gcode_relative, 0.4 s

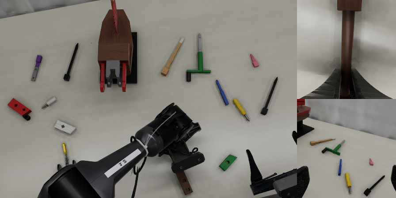R 179 -273 186, 96 14 -24, 20 -95 23, 100. L 245 -58 28, -1 1 -100, -26 97 1, 12. Camera 76 18 904, 33 -4 -94, -13 -99 0

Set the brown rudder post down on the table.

T2 G91 G1 X-0.3 Y0.9 Z-7.6 A0.0 B0.0 C0.0 S0.0
